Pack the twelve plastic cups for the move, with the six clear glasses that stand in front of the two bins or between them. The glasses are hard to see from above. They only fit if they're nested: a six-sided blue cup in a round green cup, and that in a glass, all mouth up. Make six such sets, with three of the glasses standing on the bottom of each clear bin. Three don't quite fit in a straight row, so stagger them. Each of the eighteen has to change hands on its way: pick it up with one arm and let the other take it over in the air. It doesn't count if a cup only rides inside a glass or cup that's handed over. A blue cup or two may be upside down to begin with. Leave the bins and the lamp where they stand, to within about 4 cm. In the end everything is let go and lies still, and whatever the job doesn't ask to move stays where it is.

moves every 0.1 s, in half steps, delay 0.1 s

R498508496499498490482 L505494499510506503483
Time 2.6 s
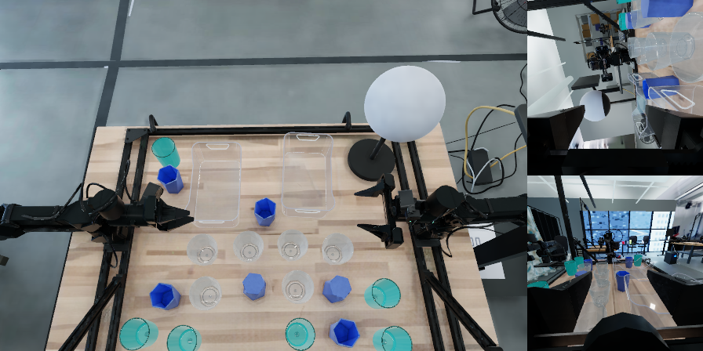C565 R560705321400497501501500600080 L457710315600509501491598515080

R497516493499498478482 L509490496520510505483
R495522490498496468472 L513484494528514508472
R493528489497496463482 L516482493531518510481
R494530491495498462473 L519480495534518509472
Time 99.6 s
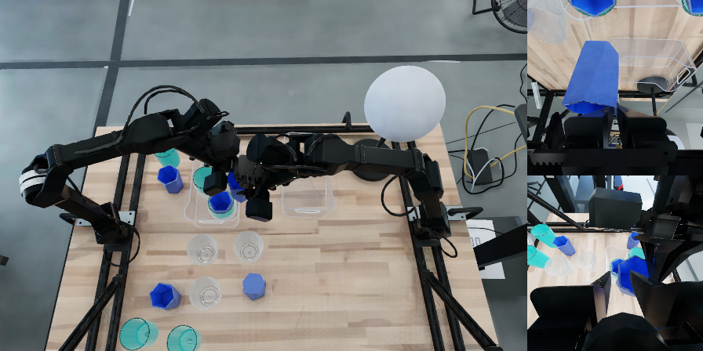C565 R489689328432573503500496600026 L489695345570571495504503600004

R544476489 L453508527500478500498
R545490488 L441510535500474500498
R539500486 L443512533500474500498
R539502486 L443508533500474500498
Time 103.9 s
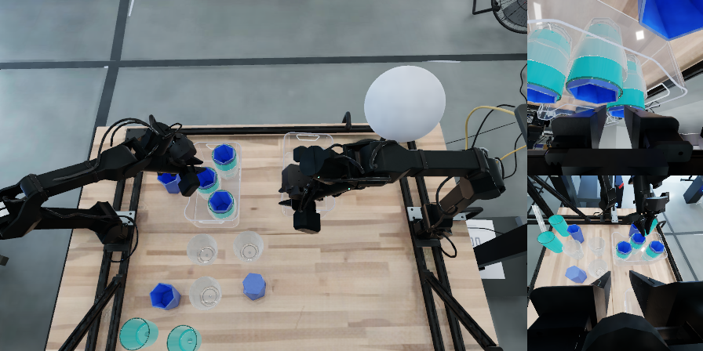C565 R512685320432573503500496600026 L456721361563572529456503590022

L485474440497502501500
L489484437
L493494439497502501506
L495506431497502501507
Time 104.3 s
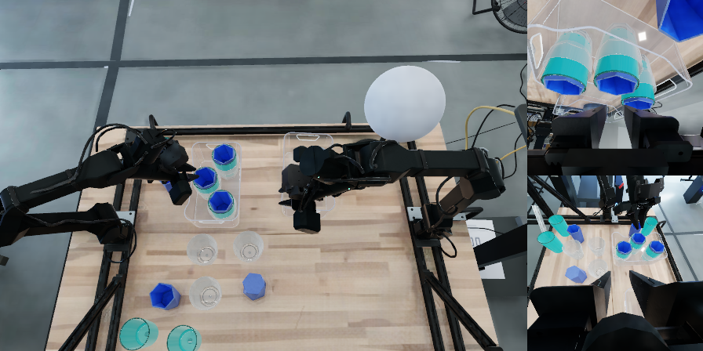C565 R512685320432573503500496600026 L454717349564572527458503591024

L497510435495500501500
L496512437
L497514432497502501500
L497516435497502501500
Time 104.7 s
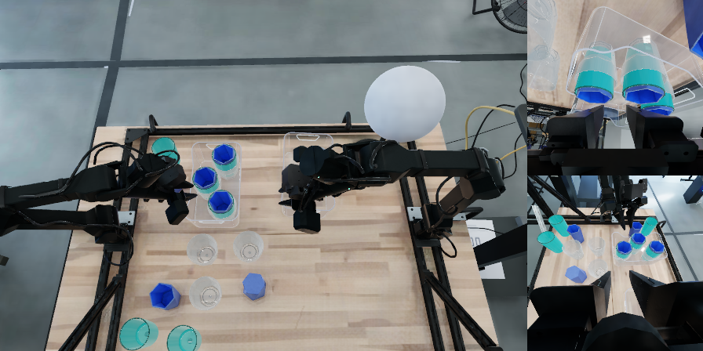C565 R512685320432573503500496600026 L453719335563573525459504591028

L498516438496502500500
L498520433
L498518438497502501500
L500518446496500502500
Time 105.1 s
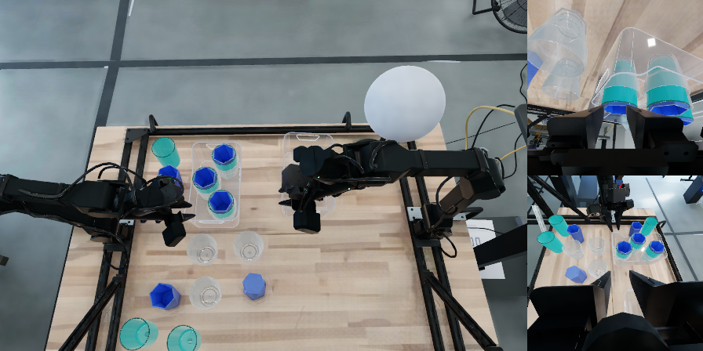C565 R512685320432573503500496600026 L453722323564574523460506591028

L501518456
L501516463497502501500
L500510477
L504512486
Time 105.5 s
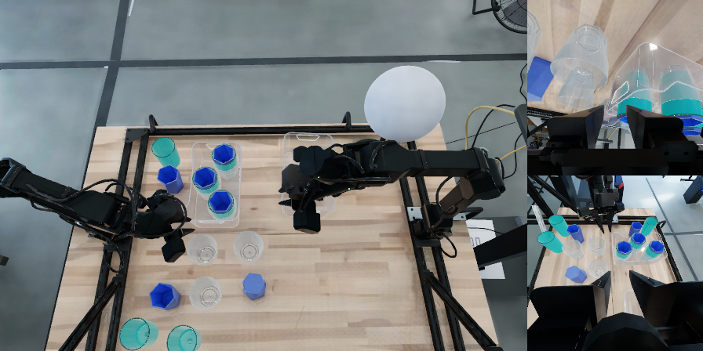C565 R512685320432573503500496600026 L453725315563575521461507592028

L505514489
L505516489
L502514492
L504510493
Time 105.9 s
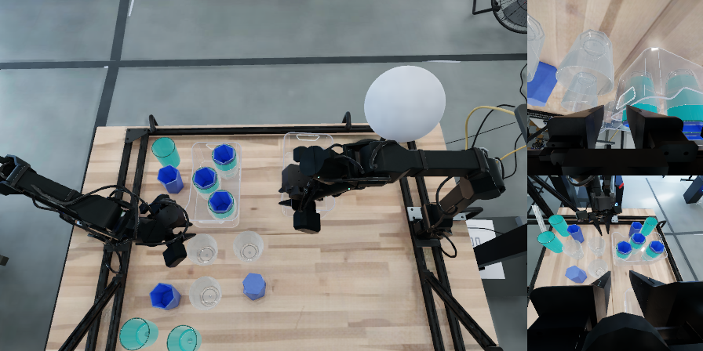C565 R512685320432573503500496600026 L454728313563575521461507592028

L503510495
L503510495
L501510494
L501508494
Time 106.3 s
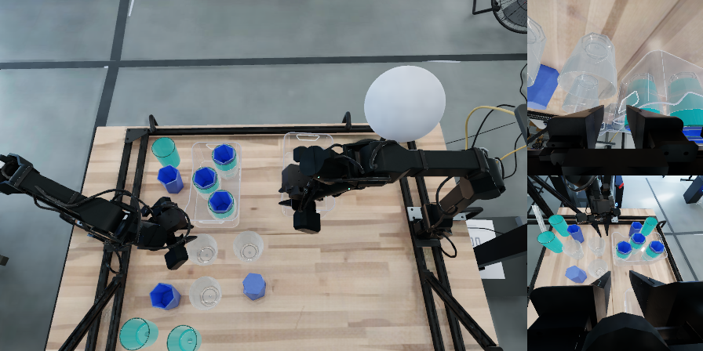C565 R512685320432573503500496600026 L454729312563575522461507592028

L501506498
hold
hold
hold
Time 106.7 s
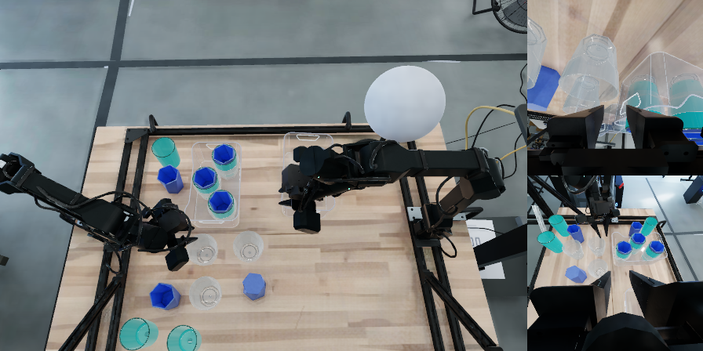C565 R512685320432573503500496600026 L454730312563575522460507592028

hold
L506518501
L512534503
L516540505
L514540504
L511528505498500499490
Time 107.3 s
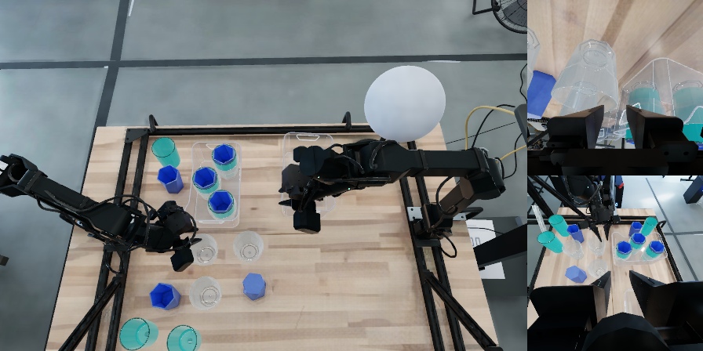C565 R512685320432573503500496600026 L457737313563575522460507591028

L506518501498500499490
L502508501500500500476
L500504500500500500481
L502502501500500500492
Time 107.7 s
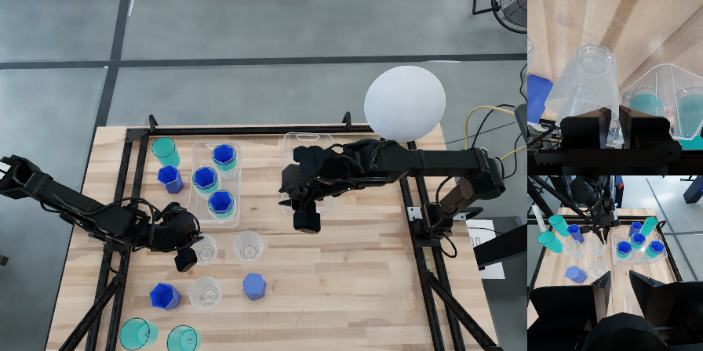C565 R512685320432573503500496600026 L458740313563575521460508591007

L500500500500500500494
L500502500499500502494
L500502500499500502494
L499484502
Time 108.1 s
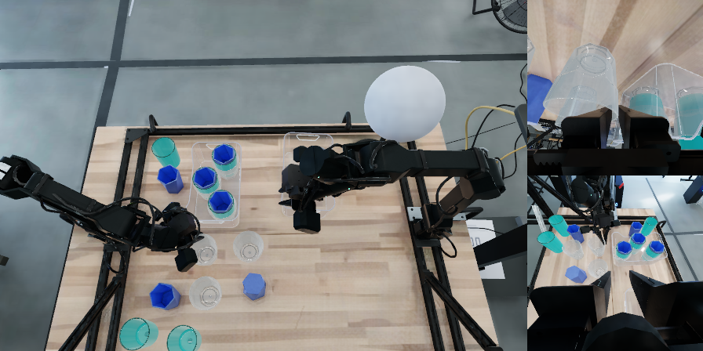C565 R512685320432573503500496600026 L458740313563575521460508591007

L500468500
L502442501
L506422501
L515412509
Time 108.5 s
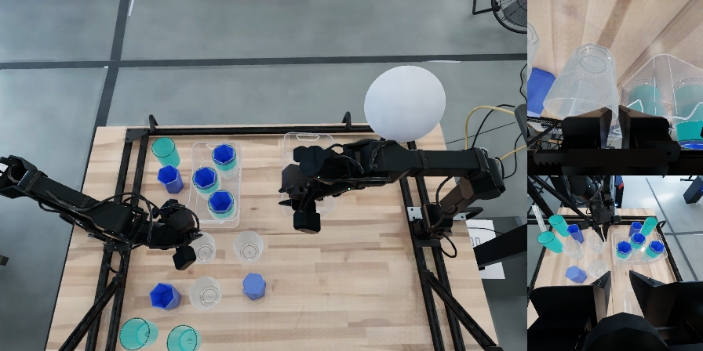C565 R512685320432573503500496600026 L458730313562575521460507591007

L520414517
L534422525501496498494
L544432531
L530458520
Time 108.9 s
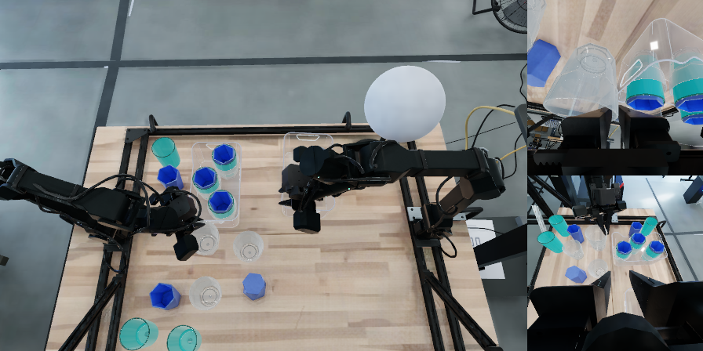C565 R512685320432573503500496600026 L464715318562575523458507590007

L510484506
hold
hold
hold
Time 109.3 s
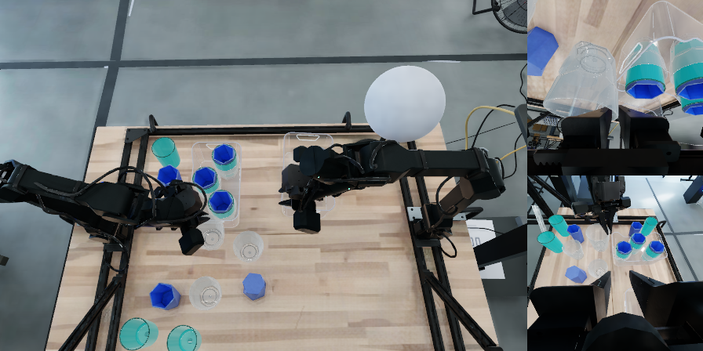C565 R512685320432573503500496600026 L465714319562575523459507591007

L502496501
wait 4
R498500503500490500500 L514484511498498499494
R497500505501478503500 L529468522498496499494
R496504507502470504500 L543474533500494500494
R496506507505466503500 L550484537
R496506507505466503500 L552492541500496500494
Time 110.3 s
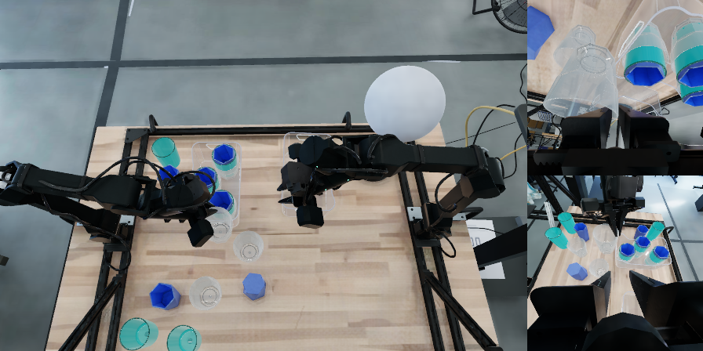C565 R511686322431572492483495598026 L473709324561575524455508589007

R496506507502466504500 L554492542500494500494
R493512508502466504500 L555492540500494500494
R491516506502464504500 L553494539500494500494
R485528502505466503500 L553494539
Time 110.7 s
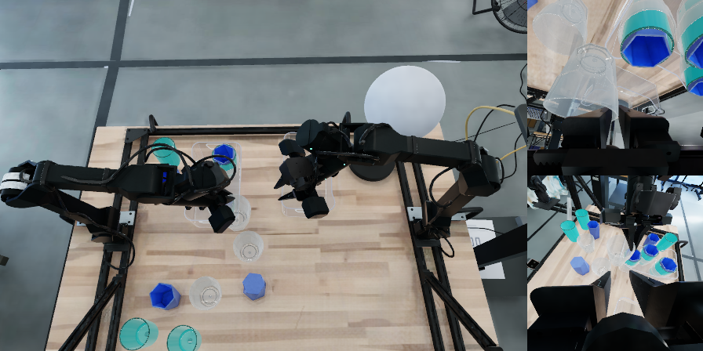C565 R510688324433570477461493592026 L484708332560575526452508587007

R478538498503470502500 L552494541500496500494
R474548493502480501500 L546494535500496500494
R471552490499488502500 L541496532500494500494
R474548489 L523496516
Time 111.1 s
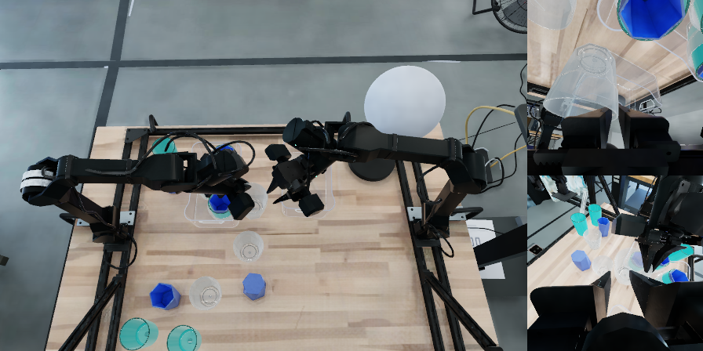C565 R505696323436570467448491585026 L494707340559575528449508586007

R477544488 L506498506
R475536487
R475530487
R481520489500500500491
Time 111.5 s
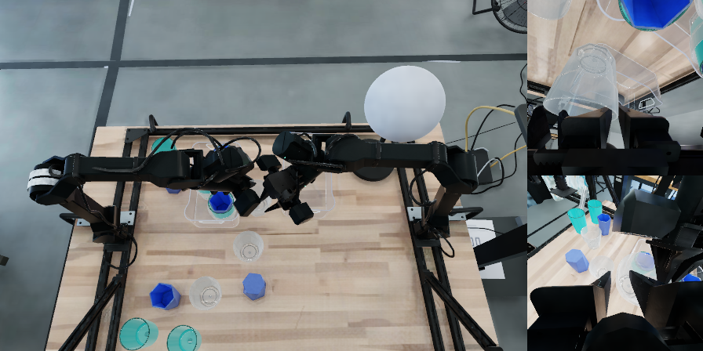C565 R500704320436569466447491584026 L495707340559575528449508586007

R488514493500500500491
R495508497500500500477
R498504499501500498482
R500502500501500498492
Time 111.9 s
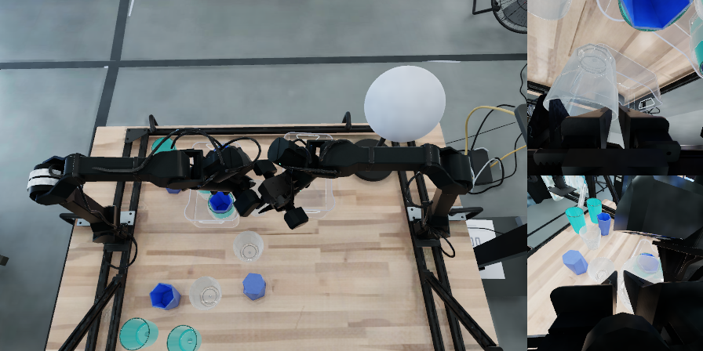C565 R499706320436569467447492584008 L495707340559576528449508585007

R500498500502500501493
R500500500500500500493
L498496499500500500521
L495496497500500500521
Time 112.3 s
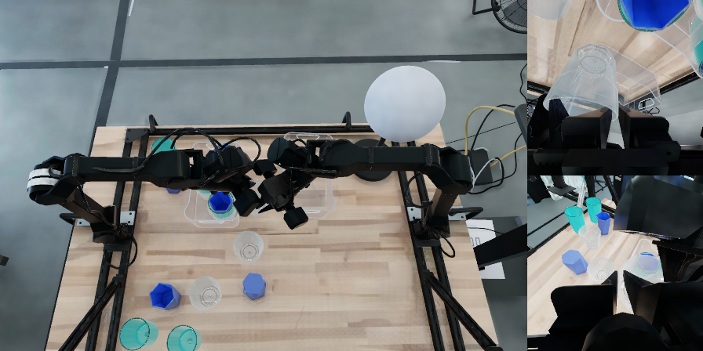C565 R499706319436570467447492584008 L494707340559575528449508585010

L482476491500500500516
L469464486
R509498512499508502493 L463468473500506500500
R516500528499518502493 L461484460501512498500
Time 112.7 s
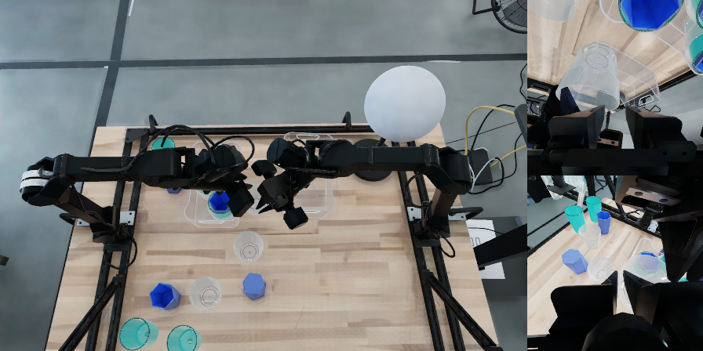C565 R500706320436570467447491585008 L490700337560575528450508586027

R526504546500528500493 L466506449501518498500
R532502555500536500493 L471520447501520498500
R535502559500538500493 L473528448501522498500
R535502559498538499493 L474528447501522498500
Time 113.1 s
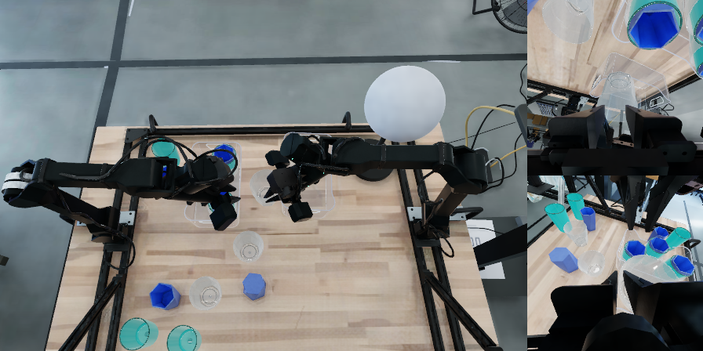C565 R505707330430570483468491594008 L484703327565573520462509592027

R534500560500536500493 L476528448501522498500
R534502560500536500493 L476528448501520498500
R535502559500538500493 L476530448499520497500
R535502559497538501493 L476530448499522497500
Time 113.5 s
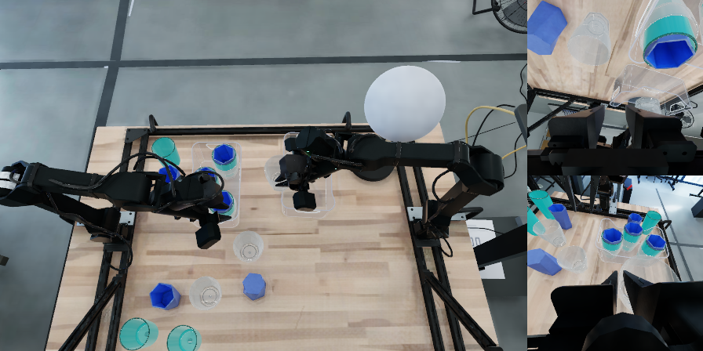C565 R512707342429570501493491599008 L479708316569572510477509597027

R536504560500538500493 L475530449501522498500
R536502560500536500493 L475530449501522498500
R535502559500536500493 L476530448501522498500
R535500559499538502493 L476530448501522498500
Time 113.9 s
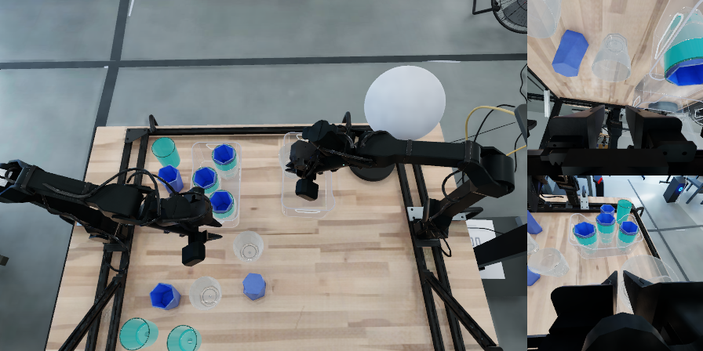C565 R519708354431570519518491598008 L474713306571571500492509599027

R536502557499536502493 L476530448501522498500
R536502560500538500493 L476532448499520497500
R537506558498536499493 L477534449499520497500
R537508558500536500493 L479534450501520498500
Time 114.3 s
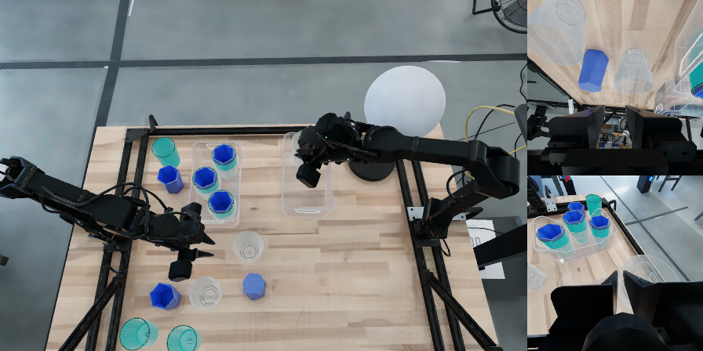C565 R527708365439570536543490590008 L469719296572569488507509599027

R521504534500522500493 L487522471501512498500
R518512528500518500493 L490518475501510498500
R517516529499518502493 L491522473501512498500
R519522530497520501493 L489524468501512498500
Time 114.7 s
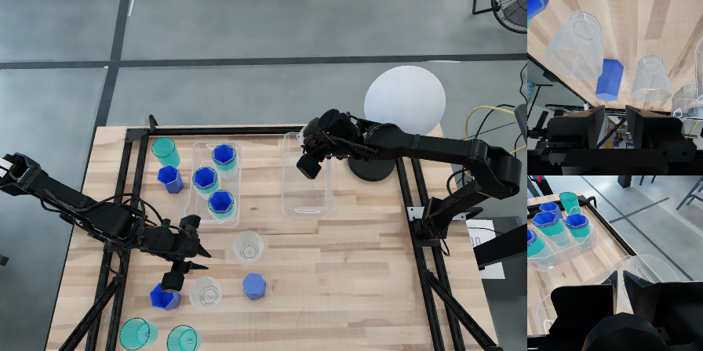C565 R531710372445570545555491583008 L467723289571568482517508598027

R512512519500514500493 L493518484500506500500
R505514508500506500493 L497516489500504500500
R503518507 L501518491
R503520507500504500493 L500518488502504501500
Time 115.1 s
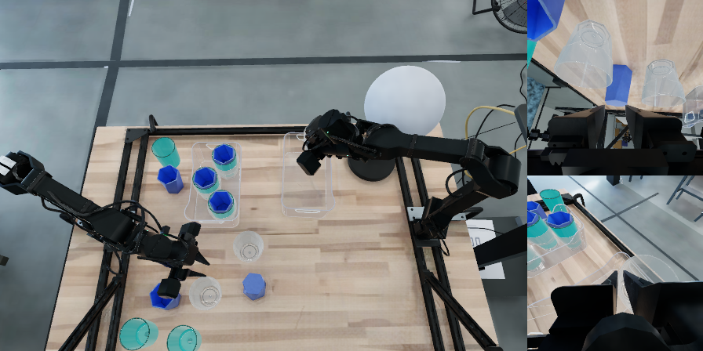C565 R533713375448570548561491579008 L466726286571567479521508597027

R504518505 L500516493
R502512504 L500514496
R502510504500502500493 L500512496500502500500
R502510504 L499510495
